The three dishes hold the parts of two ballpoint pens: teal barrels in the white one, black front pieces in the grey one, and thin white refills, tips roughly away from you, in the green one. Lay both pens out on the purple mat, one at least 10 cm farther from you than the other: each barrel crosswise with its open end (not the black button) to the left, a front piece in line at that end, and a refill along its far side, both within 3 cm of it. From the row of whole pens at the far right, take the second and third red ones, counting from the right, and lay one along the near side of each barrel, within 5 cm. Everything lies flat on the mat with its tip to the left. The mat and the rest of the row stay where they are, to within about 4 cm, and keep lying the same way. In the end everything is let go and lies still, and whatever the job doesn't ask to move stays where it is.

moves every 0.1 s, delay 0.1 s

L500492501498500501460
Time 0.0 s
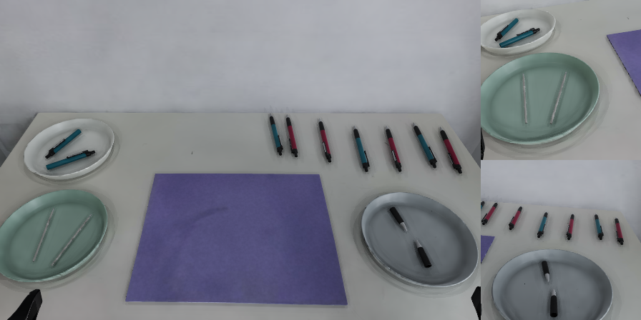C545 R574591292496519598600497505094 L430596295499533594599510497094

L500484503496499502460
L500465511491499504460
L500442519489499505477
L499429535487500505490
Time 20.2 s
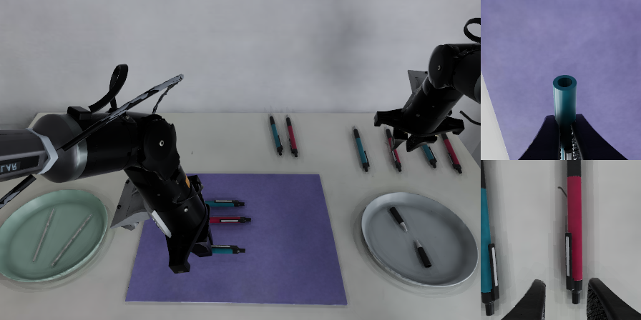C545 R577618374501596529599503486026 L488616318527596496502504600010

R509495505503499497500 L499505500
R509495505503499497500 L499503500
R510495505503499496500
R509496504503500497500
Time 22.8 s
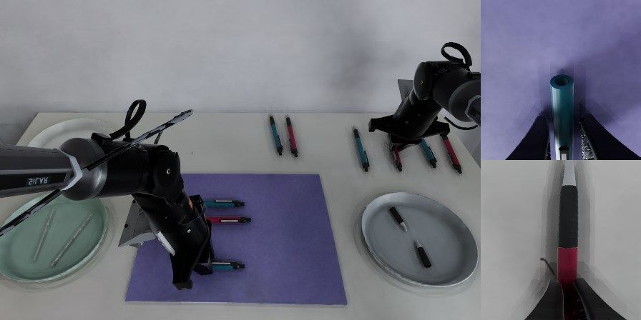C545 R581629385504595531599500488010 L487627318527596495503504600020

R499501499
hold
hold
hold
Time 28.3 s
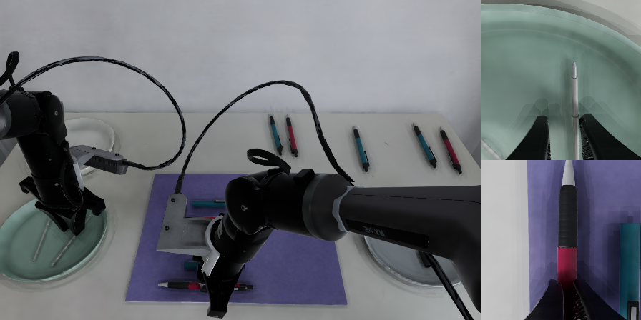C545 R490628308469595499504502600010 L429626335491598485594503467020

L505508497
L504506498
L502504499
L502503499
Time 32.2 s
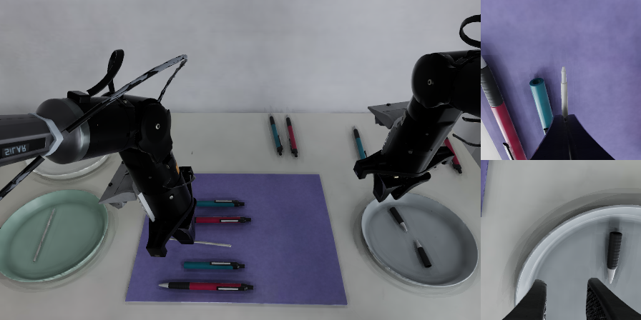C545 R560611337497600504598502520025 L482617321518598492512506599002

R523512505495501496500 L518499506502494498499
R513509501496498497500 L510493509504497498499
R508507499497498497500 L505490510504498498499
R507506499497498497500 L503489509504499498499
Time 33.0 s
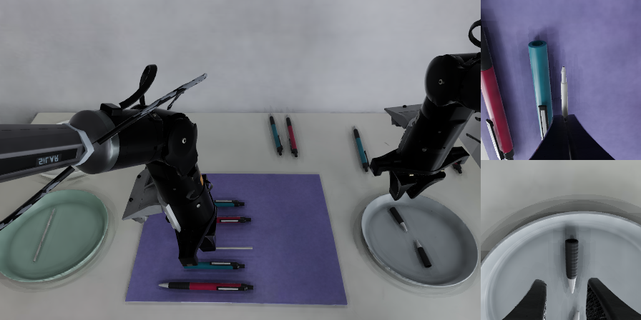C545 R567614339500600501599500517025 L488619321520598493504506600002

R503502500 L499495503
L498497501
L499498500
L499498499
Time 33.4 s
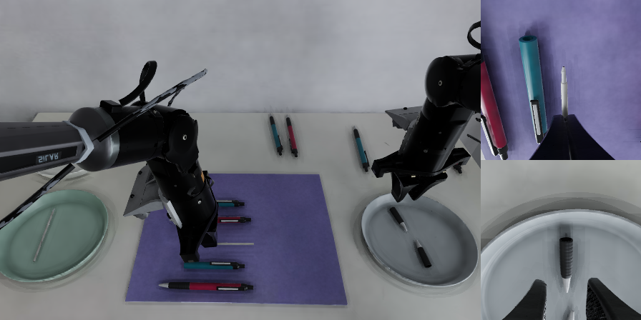C545 R568615339500600500599500517025 L489618322520598495504505600002

L500498499
hold
hold
hold
hold
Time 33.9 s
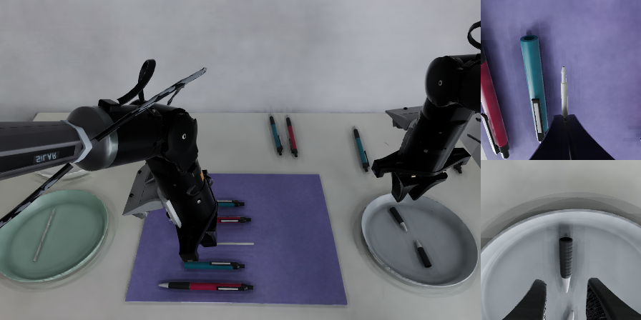C545 R568615339500600500599500517025 L489618322520598494504505600002

R500506499499501500500 L498508501
R500512499497501500500 L497516502501499501499
R501523499494503499500 L497523502
R502531499492504499500 L496530502500499503499
R502528499493504499500 L496529501
R501521499495503499500 L497525500
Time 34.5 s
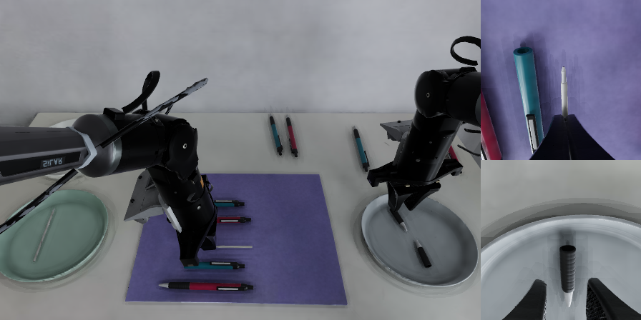C545 R568622338501600492599500516025 L488622323519598496503504600002

R501514500498502500500 L497518499
R500509501499502500500 L498513499
R500505502 L498510498
R500502501 L498510498
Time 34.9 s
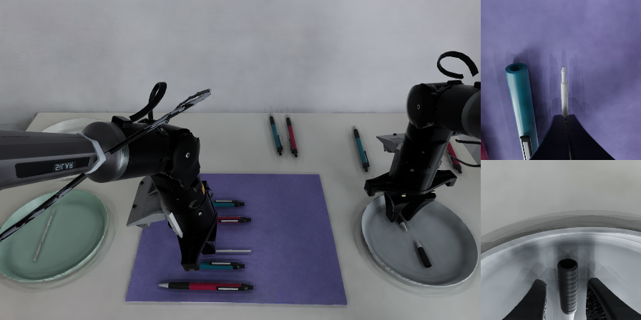C545 R569627338502599488599500514025 L488625323518598496503504600002

R499500502501501500474 L498510498499500501514
R499499501501501500474 L498509498499500501509
R499499501501501500489 L498508498
R499500501501501500490 L499505499
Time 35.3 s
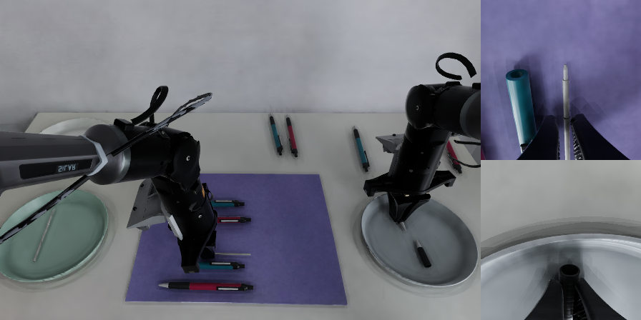C545 R569628338502599488599500514010 L487627323518598495503504600012

R499500501501501500490 L499502499
R500500500500501500490
hold
hold
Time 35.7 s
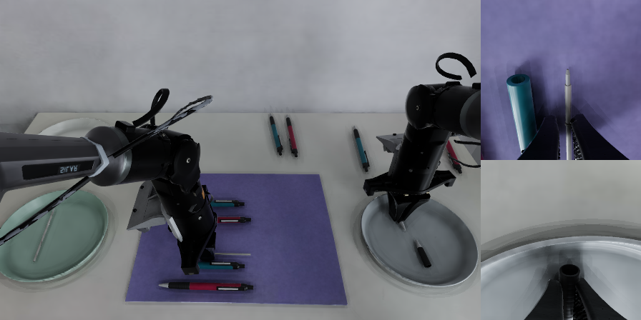C545 R569628338501599488599500513010 L487627323518598495503504600011

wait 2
R500492500502500500490 L500491500
R500484500504500500490 L500482499
R494466498508503502490 L489463501501508500500
R488451496512506504490 L479445503502516499500
R463458489511519508490 L457451507504531501506
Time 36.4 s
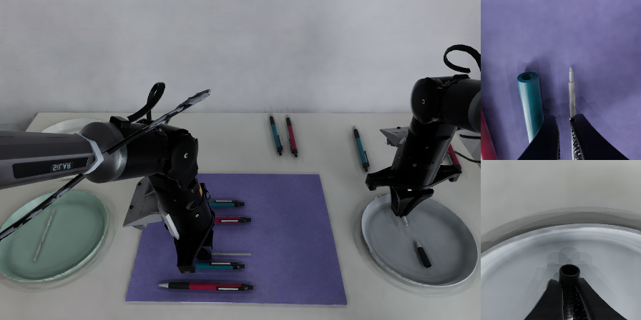C545 R569622339501600494599500511010 L485623322517598494507505600011

R440472482507531513490 L439467509505543504506
R422488477501540517490 L429483509504549505500
R417496477497543519490 L425491508504552506500
R417498478494544520490 L424494506502552506500
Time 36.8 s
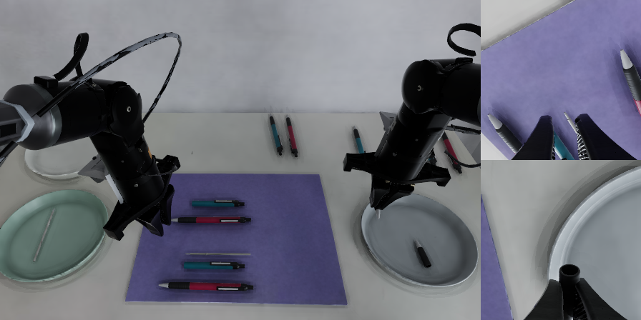C545 R550613334490600501597510478010 L467613327512599492549501587016

R417498478493545520490 L424495505501552505500
R417497478490545519490 L423494505501552504500
R417496478487545519490 L423495505500552503500
R417496478484545519490 L425499506499546503500
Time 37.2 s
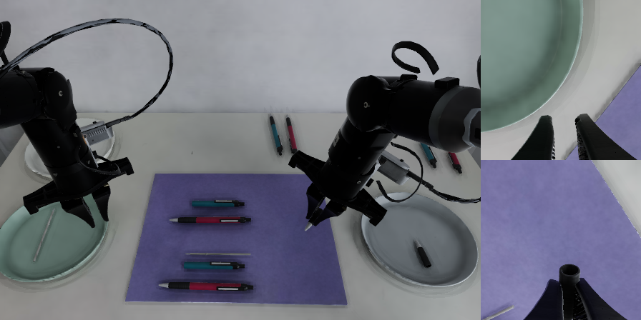C545 R524613328475597502572520433010 L442613330503599490589502546016

R416497479482545519490 L426503507499539502500
R414497481479545519490 L442505506499525501500
R414497481477544518490 L457506505499514501500
R421502482481535515490 L478502504500506501500
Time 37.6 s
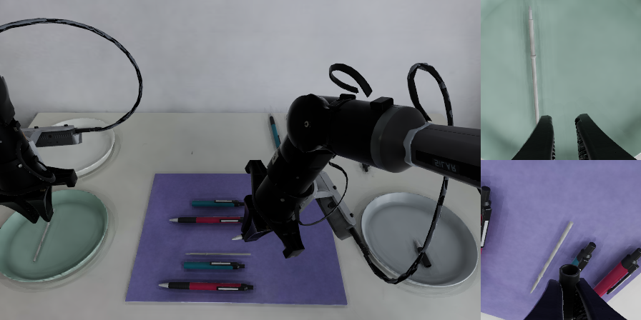C545 R498612322460592500528512405010 L420615332498599489600503509016

R428506484485527512490 L490499504
R445507489491516509490 L496497504
R458505493496509507490 L496497504
R475499499499505506490 L496497503
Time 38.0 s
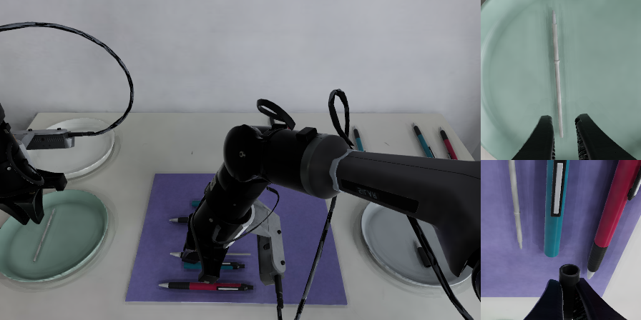C545 R478617316454589498501499400010 L417616333498599488600503505016

R484494501500504505490 L497497503
R489492502500503505490 L498498501
R490491502501502505490
R490491502501502505490
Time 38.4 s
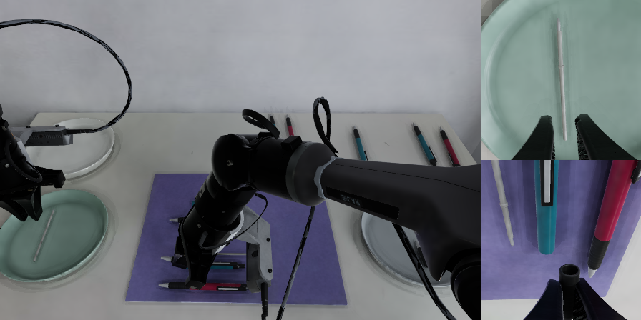C545 R476618316453588499498498400010 L416615334497599490600503505016

R490491502501502505490
R492492502501501504490
R494494501
R497496500
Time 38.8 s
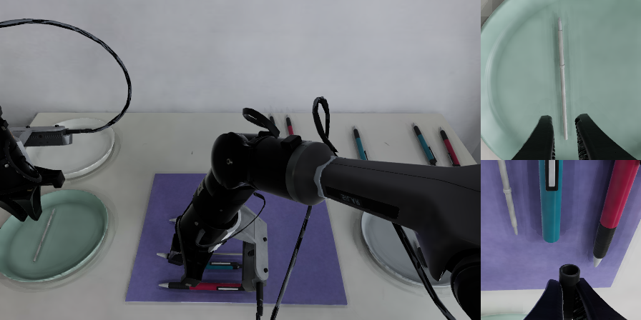C545 R474617317451587500497498400010 L416615334497599489600503505016

R498498500
hold
hold
hold
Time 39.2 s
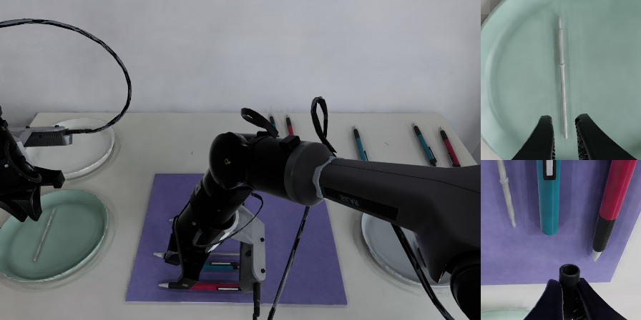C545 R473617317450587500497498400010 L416615333498599489600503505016

hold
R496506503500500500509 L500506502
R492513505 L500511504499499501500
R490522506 L500522508
R490529505499500498500 L500530512501499503500
R493525503 L501528512502499502500
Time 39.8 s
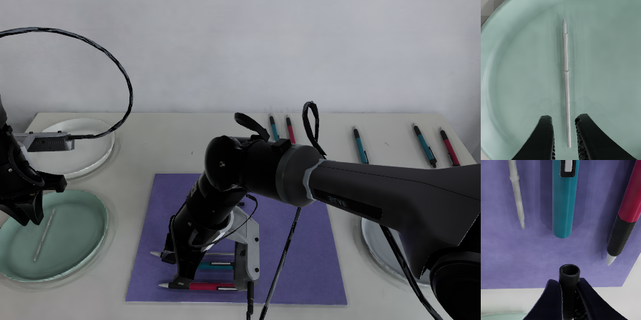C545 R471620319450586501497499400011 L415619334497599487600504506016

R496519501500500498500 L502523508
R499510500 L503516503
R499505500 L503513501
R501504499 L504508500
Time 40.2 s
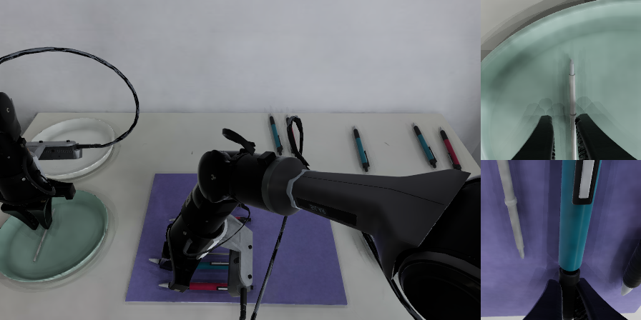C545 R469625319451587501497499400011 L415626337496599488600505506016

R501503500 L504505500
R501503500 L504504500
R501504499 L504503500
R502504499 L504503500
R502503499 L504503500
R501503499 L504503499
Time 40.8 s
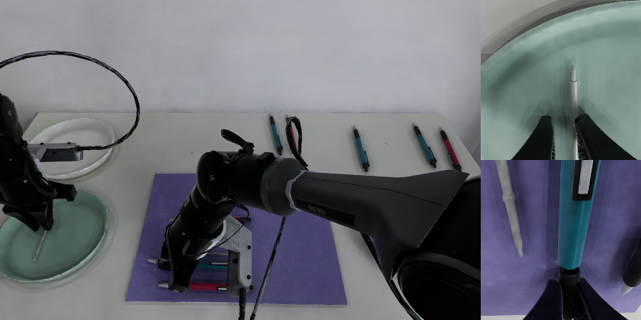C545 R469625319450587501497499400011 L415627337496599488600505506016

R501503499 L503503498
R501502500 L503502498
R502502500 L503502498
R501502500 L503502498
R501502499 L503502498
R501502499 L503503498
R501502500 L503502499
L503502498
L503502498
L503502498
L503502498
R501501500499500499514 L503502498499500500484
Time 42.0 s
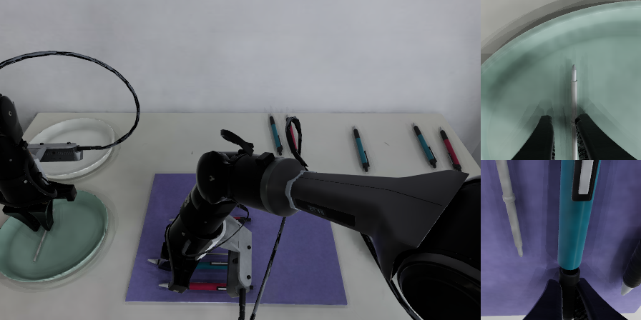C545 R469626319451587501497499400011 L415627337495599489600505507016

R501501500499500499509 L503502498499500500484
L502502498
R500497500 L500502499
R500497500 L500502498
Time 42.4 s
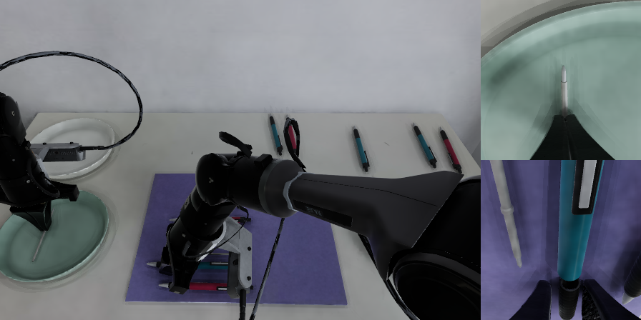C545 R469627319452588500497499400020 L416627337495599489600506506002

R500497500 L500502498
R499497500 L500502499
R499497501 L500502498
R499497501 L500502498
R499498501 L500502498
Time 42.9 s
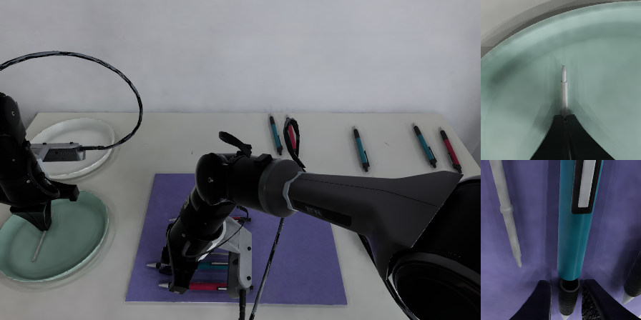C545 R469627319452588500497498400020 L416627337495599489600506506002

R500498501 L500502498
L500502498
L500502498
L501502498
R500490500500500502500 L501493498
R500482499 L500483498
R510464499505496503500 L510464501501494500499
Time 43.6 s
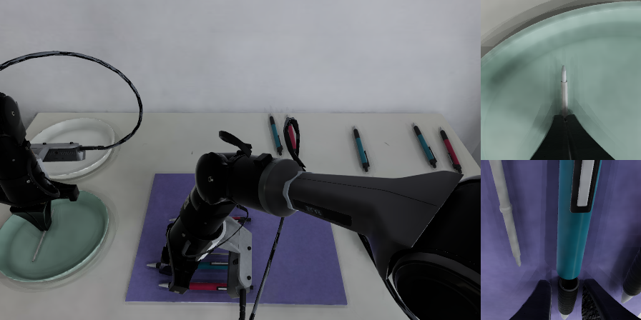C545 R469626319452588500497498400020 L416627337495599488600505506002

R519448498509492504500 L521445504502488500499
R545458499519481497506 L543449514504473501499
R568477499528472489506 L562463519505462500499
R582496499533465483500 L574479520505453499499
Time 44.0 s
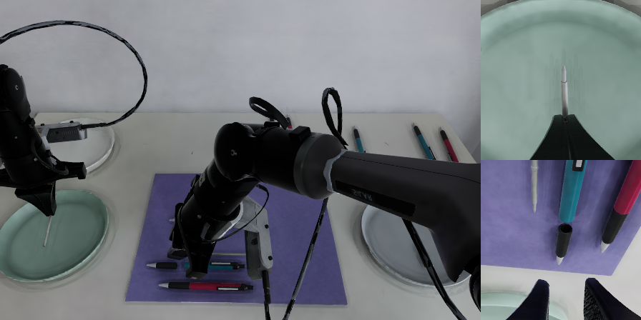C545 R477612318451587504509510401024 L424616338497599488597506525002

R586504501535462480500 L577486521505450497499
R585504504535461479500 L577489522504448495499
R584504505534460477500 L577491522504447494499
R584505505532460475500 L578491522503446492499
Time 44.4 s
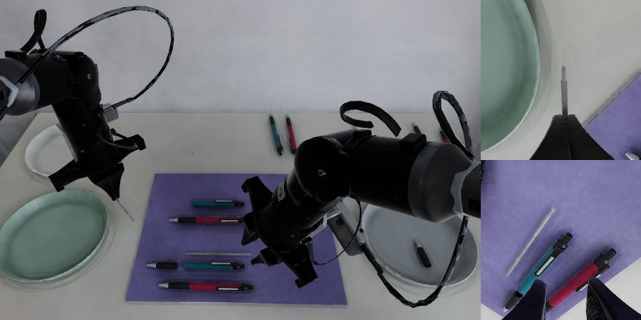C545 R506611314465592517552534422025 L450614344502600493569504572002

R584506505530460473500 L578490523503445491499
R584507505528462471500 L577493522503453491499
R584507505526463470500 L574496521503460491499
R584508506523465468500 L557498517502475493499
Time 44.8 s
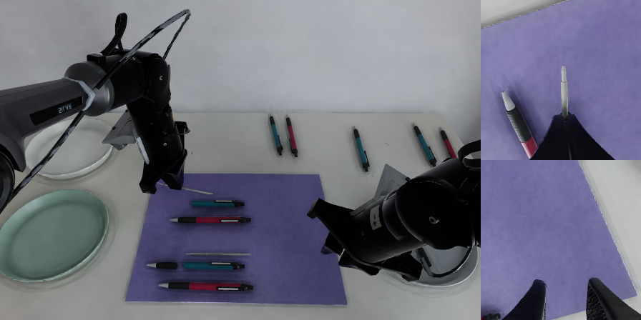C545 R535611312480592533586533462025 L475616350510600499519499598002

R584508506521467467500 L540498513502487495499
R574512506515474473500 L521492509503495497499
R563516505510481479500 L509486507503498498499
R543516506506487487500 L504482506504499498499
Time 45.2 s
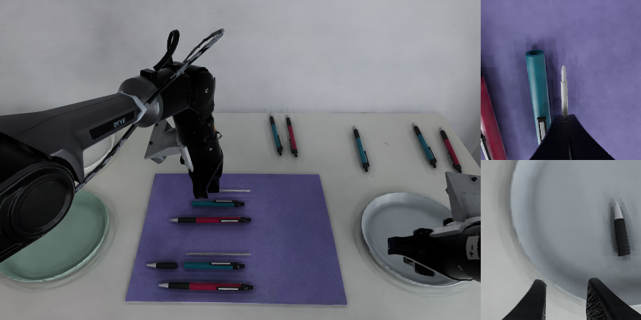C545 R563613311495588547599509494025 L488621352512599500503500600002

R527515506504492493500 L503481506504500498499
R512511506502495496500 L502482505504500498499
R504509506502497498500 L502482505504500498499
R501508506 L502484504503500499499
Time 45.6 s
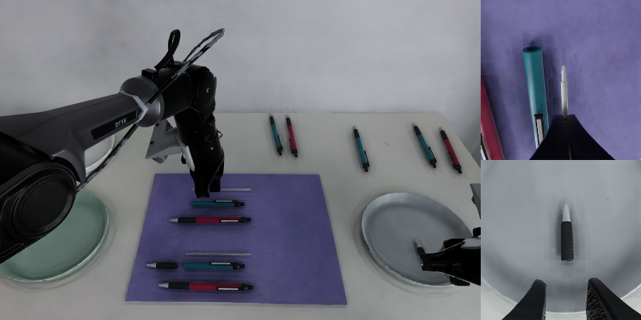C545 R572615311497587549600502501025 L488621352513599501502499600002

R501508506 L501486504
R500507506 L500490502
R500507505 L500495501
R500507504
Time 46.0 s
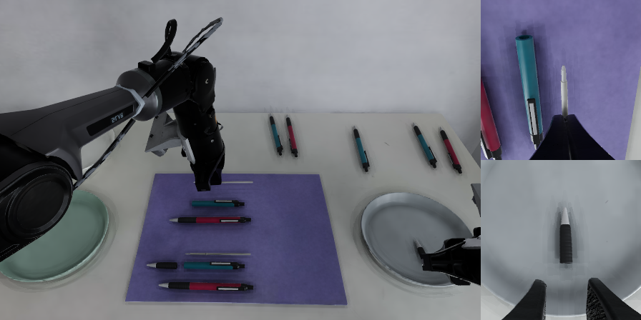C545 R572615311497586550600502502025 L489617353514599503502497600002

R500506502
R500504502
R500502501
hold
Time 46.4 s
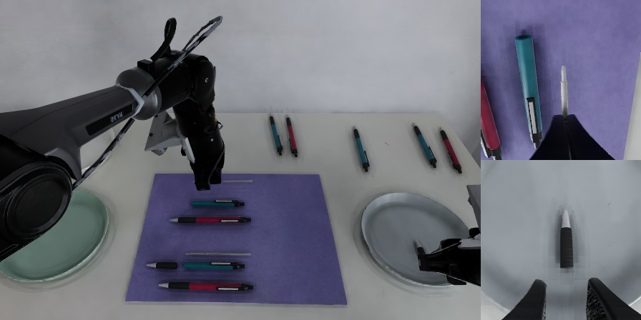C545 R572617312497586550600502502025 L489617353514599503502497600002

hold
hold
R500503505 L498509500498500501499
R500507510 L497517501497500501499
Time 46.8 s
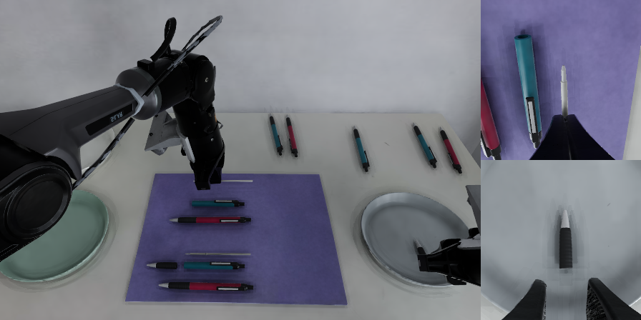C545 R573617312497587550600501503025 L489617353514599503502497600002

R500515520 L496526501495501502499
R500519528 L495533501494501503499
R501518527 L495529501495501503499
R501514521 L495522500497500503499
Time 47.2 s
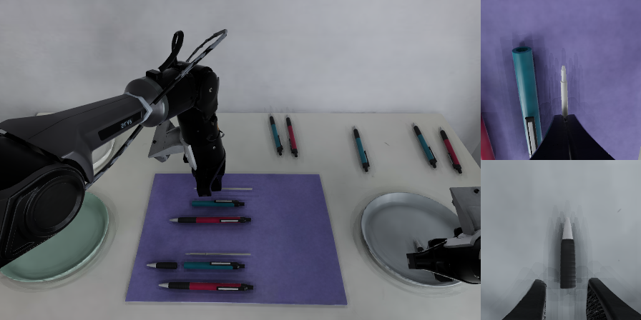C545 R572624317497588548600501503025 L489623353511599499502501600002

R501509514503500500500 L496513501
R501505510 L497508501
R501500507 L498506501
R501498504 L498506501
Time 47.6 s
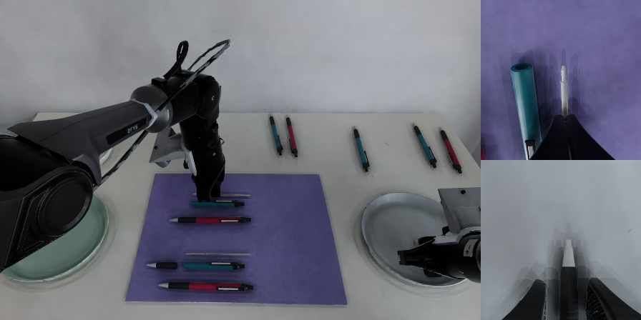C545 R573628321497587549600501504025 L488626353509600497503502600002

R501498501501501500474 L498506501499500500514
R501498501500501501474 L498506501499500500509
R501498500500501501488 L498505501
R501498500500501501490 L499502501
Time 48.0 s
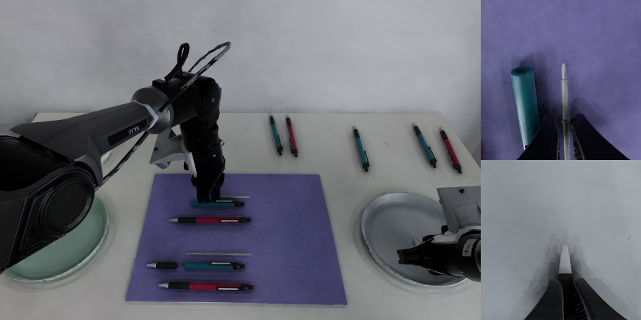C545 R573628321497587550600500505010 L488627353509600497502503600012

R501498500500501501490
R501498500500501501490
R501498500
hold
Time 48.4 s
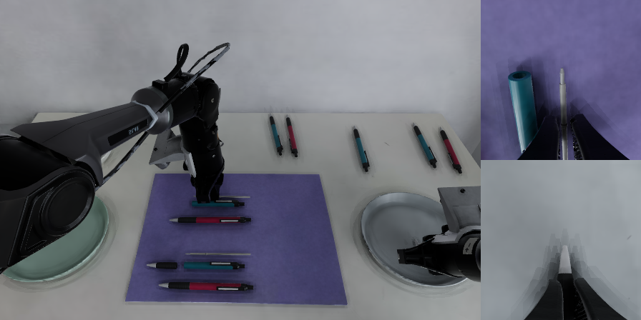C545 R573628321497587550600501504010 L487627353509600497502503600011

hold
hold
hold
hold
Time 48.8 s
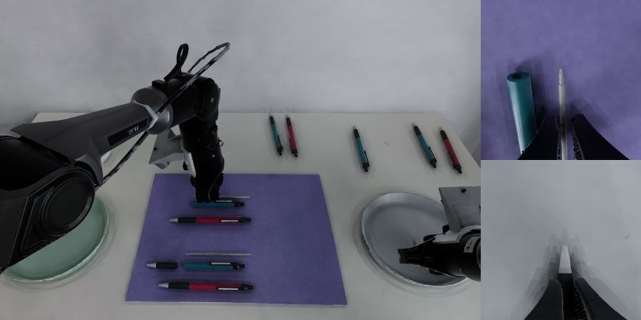C545 R573628321497587550600501504010 L487627353509600497503503600011

hold
hold
R500490501 L500491500502500499500
R500481501 L500481500503500499500
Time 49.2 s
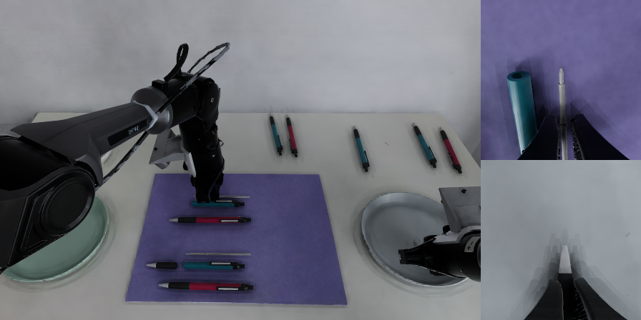C545 R573628321497587549600501504010 L487627353509600497503503600011

R491464503500496499490 L490462495507504499500
R483452505498491498490 L480444490510507500500
R458460510495477497490 L455449481510516507540
R436474513492464495490 L434462474510524513540
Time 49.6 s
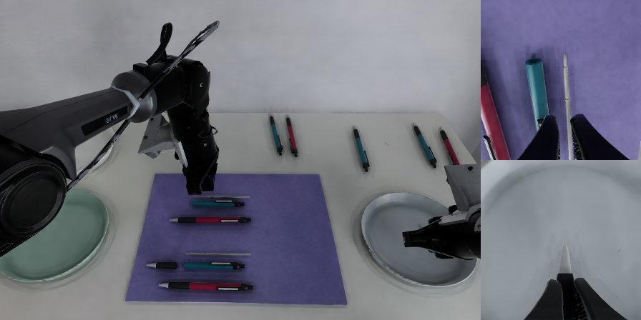C545 R570617323495587548600501510010 L484616351511599502507497600018

R420487514492456495490 L419477469508528519540
R415496514491454496490 L415484467506530521540
R414499514493455499490 L415485468505530521537
R414498514495455501490 L416486468505529522520
